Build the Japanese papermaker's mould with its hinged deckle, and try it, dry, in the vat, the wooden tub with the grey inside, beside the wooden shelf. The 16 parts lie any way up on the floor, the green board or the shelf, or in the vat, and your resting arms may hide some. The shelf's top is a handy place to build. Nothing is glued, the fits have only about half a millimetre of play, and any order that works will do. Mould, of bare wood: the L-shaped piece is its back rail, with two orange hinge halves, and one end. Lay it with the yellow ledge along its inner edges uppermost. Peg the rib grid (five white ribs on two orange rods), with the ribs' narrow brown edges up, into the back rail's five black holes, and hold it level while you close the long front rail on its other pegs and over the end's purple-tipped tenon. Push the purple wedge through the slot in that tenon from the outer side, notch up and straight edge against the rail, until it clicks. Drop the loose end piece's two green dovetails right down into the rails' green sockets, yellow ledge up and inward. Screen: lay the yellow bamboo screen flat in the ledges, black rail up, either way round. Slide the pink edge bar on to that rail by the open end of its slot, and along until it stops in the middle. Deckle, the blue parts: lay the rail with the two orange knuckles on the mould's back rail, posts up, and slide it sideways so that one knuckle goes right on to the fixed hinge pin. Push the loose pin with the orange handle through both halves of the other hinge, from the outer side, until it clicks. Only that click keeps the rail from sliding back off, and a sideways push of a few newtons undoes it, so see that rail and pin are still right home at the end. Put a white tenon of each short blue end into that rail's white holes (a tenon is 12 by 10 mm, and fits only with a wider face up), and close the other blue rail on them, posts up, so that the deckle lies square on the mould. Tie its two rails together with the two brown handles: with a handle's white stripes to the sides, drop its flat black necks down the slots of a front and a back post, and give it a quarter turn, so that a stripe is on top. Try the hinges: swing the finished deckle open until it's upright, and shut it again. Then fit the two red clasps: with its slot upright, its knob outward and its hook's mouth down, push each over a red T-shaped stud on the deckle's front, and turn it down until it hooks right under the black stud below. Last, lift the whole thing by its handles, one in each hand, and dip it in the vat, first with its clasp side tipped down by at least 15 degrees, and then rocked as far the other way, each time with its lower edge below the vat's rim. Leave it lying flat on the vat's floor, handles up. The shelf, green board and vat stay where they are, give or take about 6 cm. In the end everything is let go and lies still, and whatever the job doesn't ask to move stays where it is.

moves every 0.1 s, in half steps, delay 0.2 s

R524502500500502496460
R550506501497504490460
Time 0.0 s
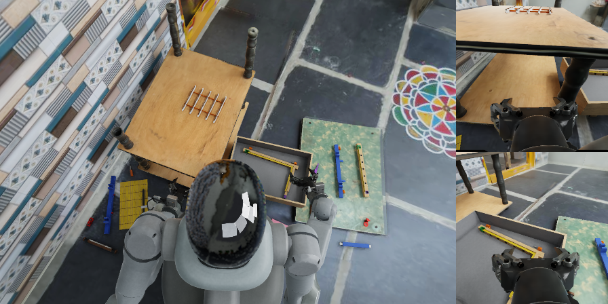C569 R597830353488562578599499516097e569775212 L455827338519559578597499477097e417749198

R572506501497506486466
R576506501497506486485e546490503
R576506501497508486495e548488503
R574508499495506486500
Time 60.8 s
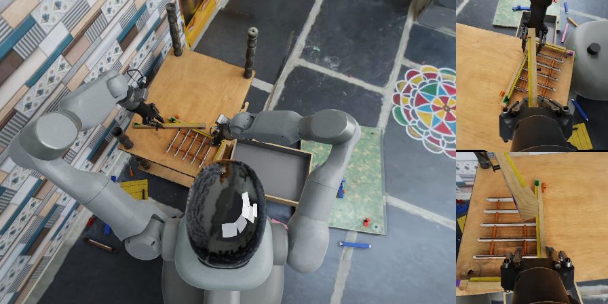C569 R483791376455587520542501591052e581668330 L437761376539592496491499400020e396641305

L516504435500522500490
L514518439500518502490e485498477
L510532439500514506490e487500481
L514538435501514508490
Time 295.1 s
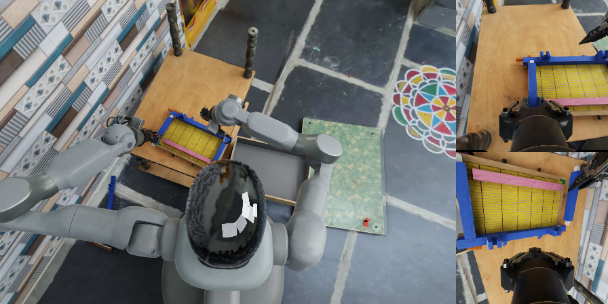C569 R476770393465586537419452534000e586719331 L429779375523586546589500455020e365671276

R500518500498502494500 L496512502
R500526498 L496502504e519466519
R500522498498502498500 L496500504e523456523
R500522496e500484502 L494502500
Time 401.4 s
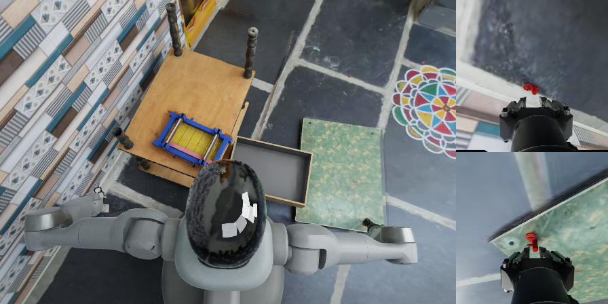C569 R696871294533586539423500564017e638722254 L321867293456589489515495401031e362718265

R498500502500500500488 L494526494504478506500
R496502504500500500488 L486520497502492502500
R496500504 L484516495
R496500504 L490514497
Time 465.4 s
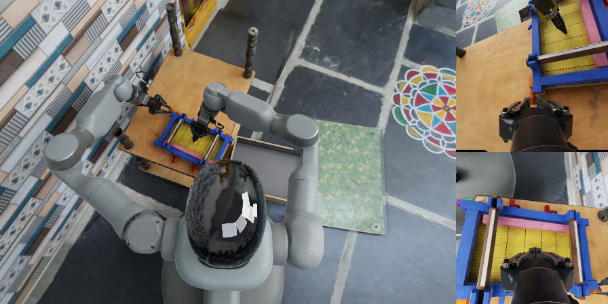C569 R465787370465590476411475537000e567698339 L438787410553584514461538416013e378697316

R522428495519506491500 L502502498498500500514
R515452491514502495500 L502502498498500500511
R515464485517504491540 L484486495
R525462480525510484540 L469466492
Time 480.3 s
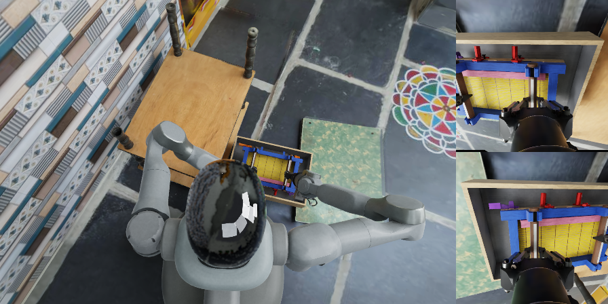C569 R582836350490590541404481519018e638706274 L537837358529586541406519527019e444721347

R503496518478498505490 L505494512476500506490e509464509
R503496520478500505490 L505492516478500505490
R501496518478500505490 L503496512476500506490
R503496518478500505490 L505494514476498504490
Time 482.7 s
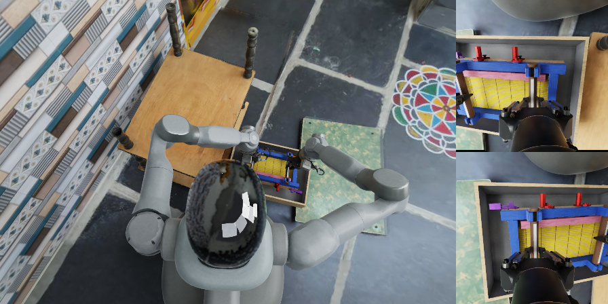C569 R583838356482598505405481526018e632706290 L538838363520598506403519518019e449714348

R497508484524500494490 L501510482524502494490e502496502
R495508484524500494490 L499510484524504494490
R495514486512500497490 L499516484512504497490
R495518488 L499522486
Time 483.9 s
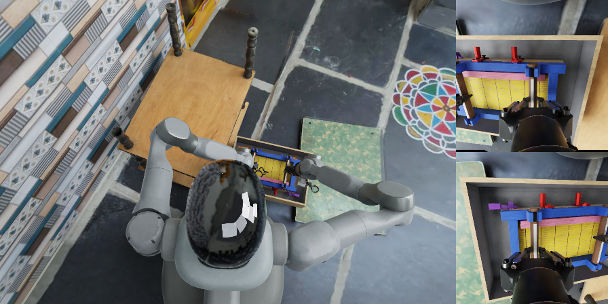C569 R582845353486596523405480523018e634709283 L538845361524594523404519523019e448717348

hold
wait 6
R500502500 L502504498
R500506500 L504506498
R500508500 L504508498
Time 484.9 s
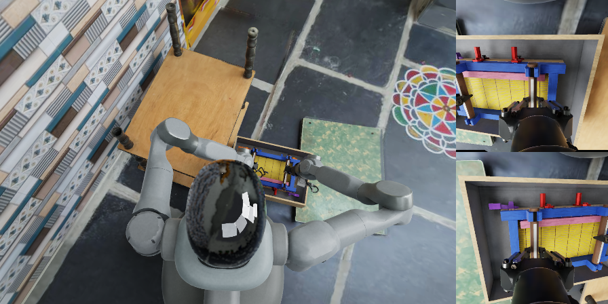C569 R582846353486596524405480523018e634709284 L538846361524594524405519523019e449718347

R500508500 L504508498
R500508500 L502508498
R500508500 L504508500
R500508502 L504508500
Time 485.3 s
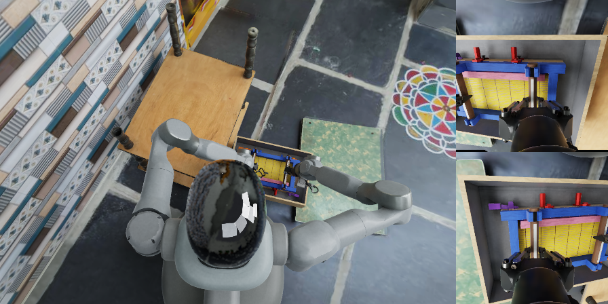C569 R583847353486596524405480523018e634710285 L538848360524594523405519523019e450719347

R500508502 L504508500
R498508500 L502508498
R500500500 L500500500
R500500500
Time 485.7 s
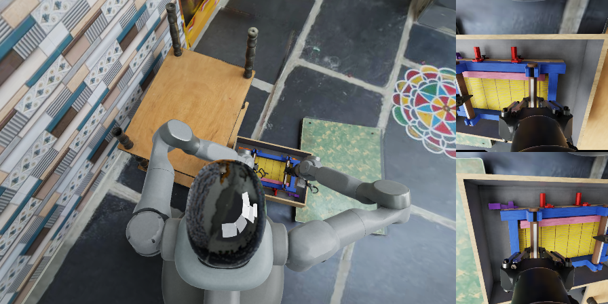C569 R583848353486596524405480523019e634711285 L538849361524594524405519523019e450720347

R502500498 L498500500
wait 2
R504498498 L496500500
R506500496 L494498500
R506500496500500500520 L494500500500500500520
R506500496500500500520 L494500500500500502520
R506500496500502498517 L494500500500500502517
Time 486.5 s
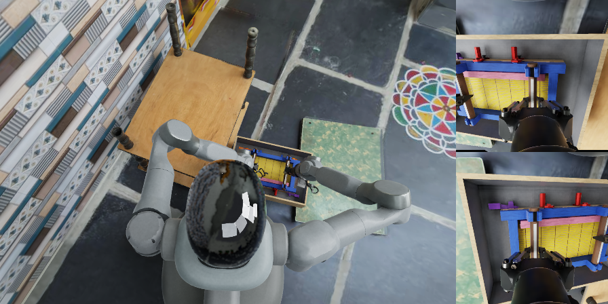C569 R583848353485596524405480522019e634711285 L538848361525594523405520523020e450720347

R514502495498502496505 L488502503500498502505
R512504493 L486504503
R514504495 L486504505
R514504493 L488504505
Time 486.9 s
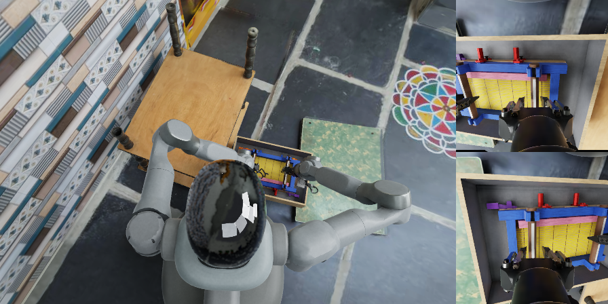C569 R582848353485596525405479522037e634710284 L539848360526594523405520524037e449719347

R517480487 L482484499
R521456483 L480464493
R523424481 L484446501502506502500
R521404479 L488442507504516504500
R517410485 L496458526508524505500
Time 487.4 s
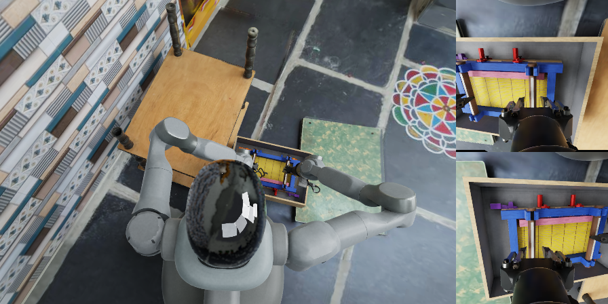C569 R583839351485596524404480522037e636707279 L537842360526594524405520525037e448715348

R515426487e516486435 L503478540512530505500
R513462489e509496459 L503490548512532505500
R512488493 L503492552512530507500
R511504489 L505490554512530507500
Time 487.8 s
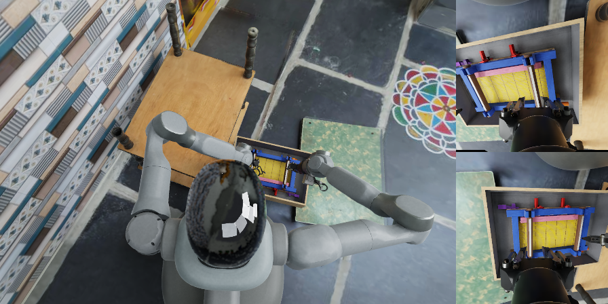C569 R584823350485596525405479522037e639702269 L540835365529593524413516547037e448707349

R511504491 L507490554512530507500e504494500
R511506491 L504488556513528509500e500500500
R511506491 L507488550512528507500
R511506491 L509484550513530509500
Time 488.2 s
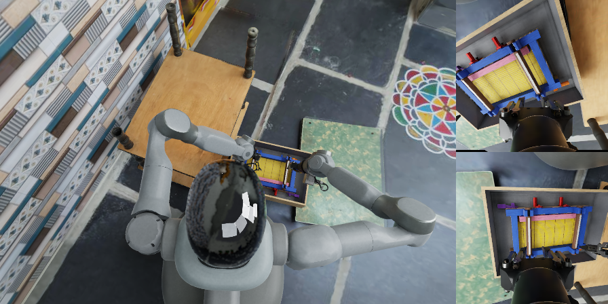C569 R584823350485596525405479522037e639702268 L542832373531592525424508565037e450704350

R511506491 L505484552513530511500
R511506491 L506482556515528511500e504500500
R510504493 L501486552515524511500e496510500
R508502495 L500494532506512506500
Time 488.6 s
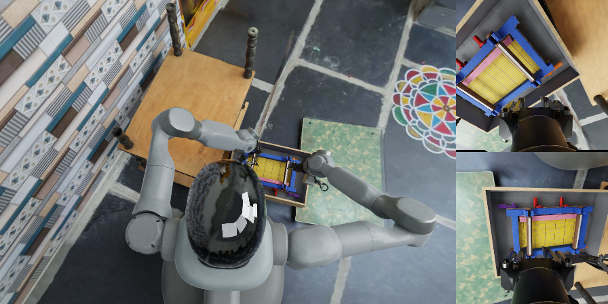C569 R585823350485596524405480522037e639702268 L546829381532591525442497582037e454701350

R504502498 L498498526506512506500
L498498528508514507500
L496496532508512507500e502508500
L496498528506510506500e496512500
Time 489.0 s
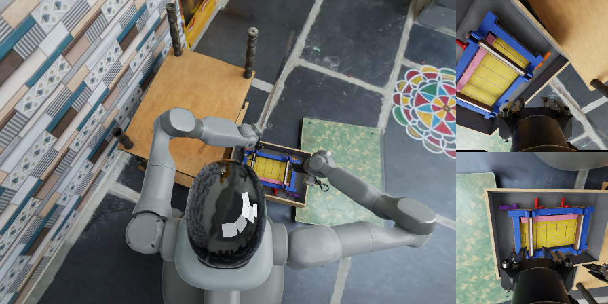C569 R585824349486596524405480523037e639702268 L548827387531591527455489589037e455702349

L493502518
L493502516504504504500
L495504518504508506500
L495504520506508508500
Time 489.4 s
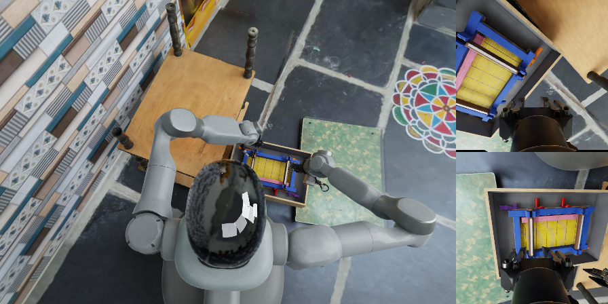C569 R586824349486596524405480523037e639702268 L548827390531591528461485591037e456703349

L492502525506504506500e500510500
L493502514e494512500
L493502508
L492502506
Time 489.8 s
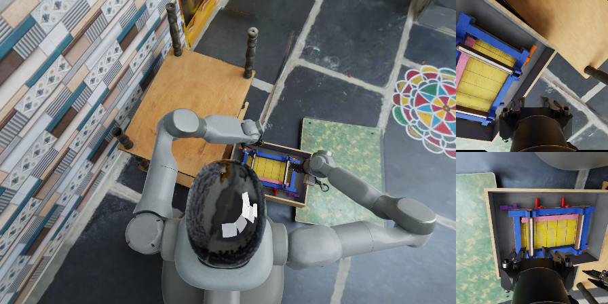C569 R586824349486596524405480523037e639702268 L549827393529591529467482592037e457703349

L492502506
L492502506
L492502506
L492502505
L494502502
L496502502
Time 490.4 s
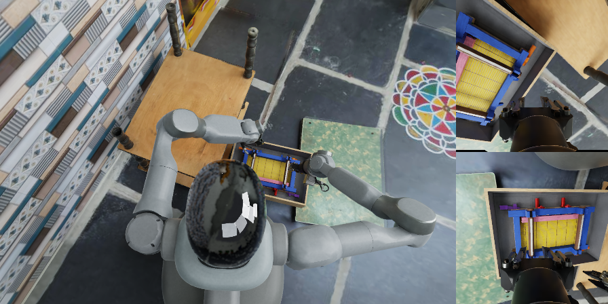C569 R586824349486596524405480523037e639702268 L548827393529591529466482592037e457703349

hold
hold
hold
hold
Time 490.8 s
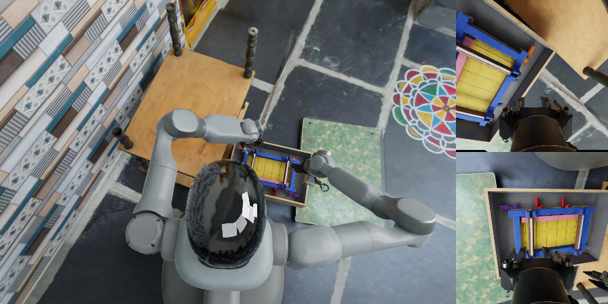C569 R586824349486596524405480523037e639702268 L548827394529591529466481592037e457703349

hold
hold
hold
hold
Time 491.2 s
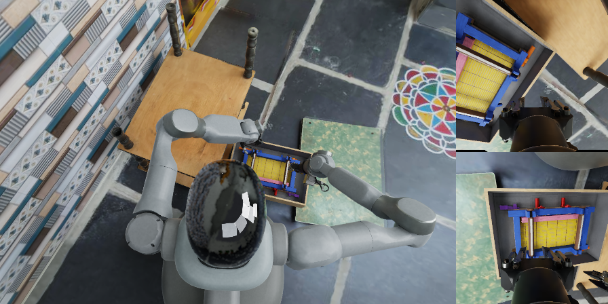C569 R586824349486596524405480523037e639702268 L548827394529591529466481592037e457703349

hold
hold
hold
hold
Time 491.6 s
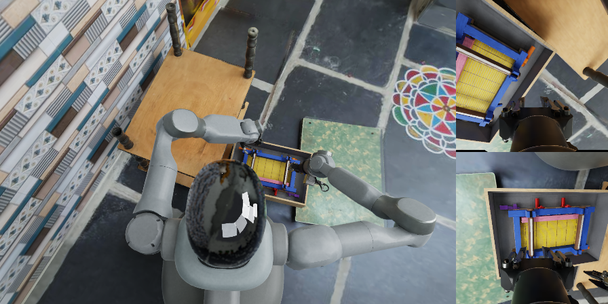C569 R586824349486596524405480523037e639702268 L548827394529591529466481592037e457703349

done
